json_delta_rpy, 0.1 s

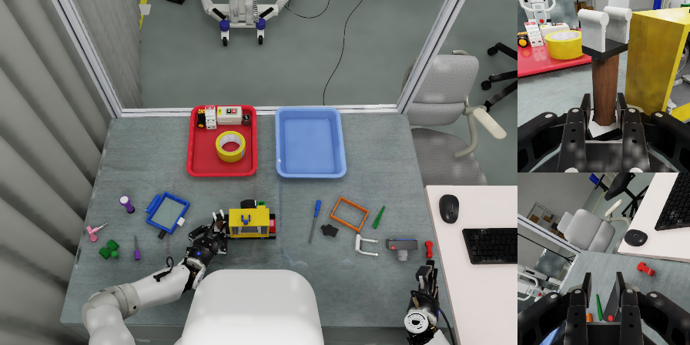R 317 -519 163, 86 -44 -26, -46 -45 -77, 32. L 483 106 69, 89 -38 -25, -39 -92 -2, 30. Camera -14 -23 1292, 49 0 -87, 1 -100 0

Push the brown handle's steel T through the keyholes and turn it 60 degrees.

{"left": {"position": {"x": 0.4, "y": -0.6, "z": 0.2}, "rotation": {"roll": 0.0, "pitch": -0.2, "yaw": 0.0}, "grip": 0.00}}
